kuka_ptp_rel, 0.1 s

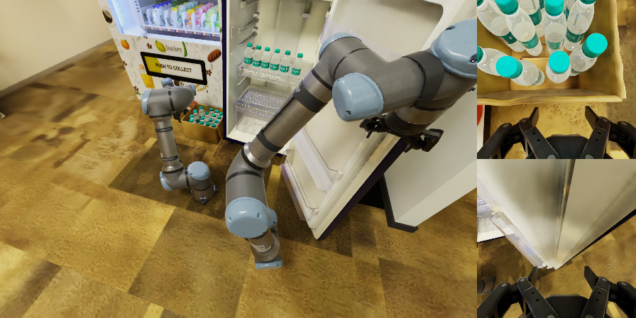R joints -139 -76 -44 -130 110 -46, 151 -453 727, 47 -1 -88, 0 -100 2, 88. L joints 141 -61 85 -107 -100 121, 329 770 120, 7 -20 -98, -94 -35 1, 88. Camera -402 -397 1095, 52 43 -74, 63 -77 0

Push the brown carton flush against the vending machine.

L: PTP_REL {A1 -0.15, A2 -0.18, A3 0.19, A4 -0.04, A5 -0.02, A6 -0.15}
L: GRIP(87.3)
